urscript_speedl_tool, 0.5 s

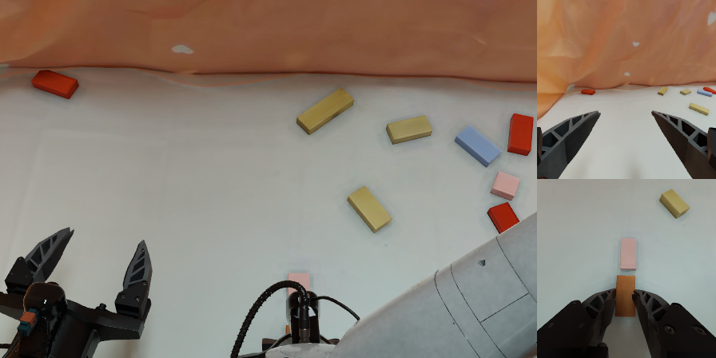R 34 769 176, 0 91 42, 100 0 0, 27. L -181 667 268, 20 28 94, 98 -2 -20, 79. Camera 793, 0 89 46, 100 0 0

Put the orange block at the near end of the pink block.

speedl(in_tool([0.006, 0.001, 0.014, 0.00, 0.00, 0.00]), a=5) # right
rq_move(255) # right
speedl(in_tool([0.000, 0.000, 0.000, 0.00, 0.00, 0.00]), a=5) # left
rq_move(0) # left
